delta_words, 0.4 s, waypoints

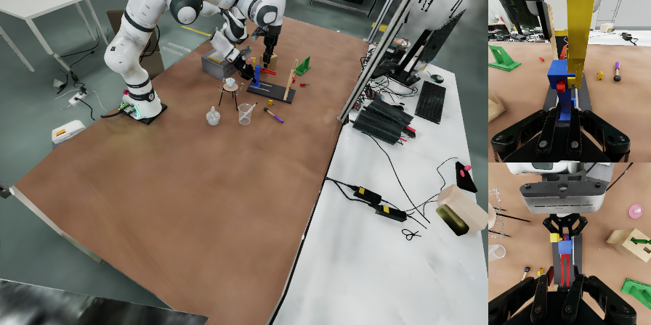R 181 695 1213, -1 100 -1, 35 1 94, 48. L 124 820 1235, 76 60 -27, -34 0 -94, 23. Camera 876, 5 81 58, 100 -7 0

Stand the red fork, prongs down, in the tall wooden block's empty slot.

R right 2 down 30 near 2 cw 1 tipright 1 close 1 L tipaway 0 close 23
